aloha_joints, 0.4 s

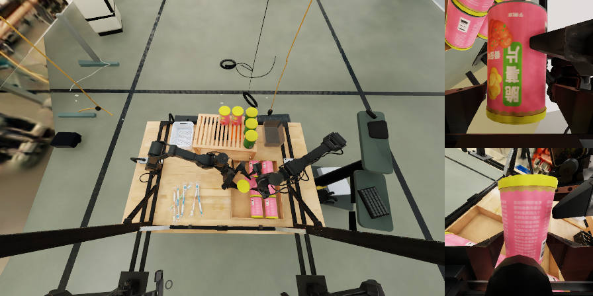R joints 31 64 39 -13 20 -5, -120 -146 166, -7 81 -59, 91 29 29, 68. L joints -5 118 79 25 28 48, -134 -114 203, -55 -81 -21, 54 -54 64, 79. Camera -287 -8 1014, 40 2 -91, 1 -100 -1
[-0.083, 2.060, 1.371, 0.438, 0.496, 0.837, 0.99, 0.538, 1.123, 0.675, -0.228, 0.352, -0.081, 0.85]

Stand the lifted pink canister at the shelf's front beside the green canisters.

[-0.089, 2.076, 1.392, 0.432, 0.492, 0.836, 0.75, 0.539, 1.122, 0.675, -0.229, 0.352, -0.080, 0.72]
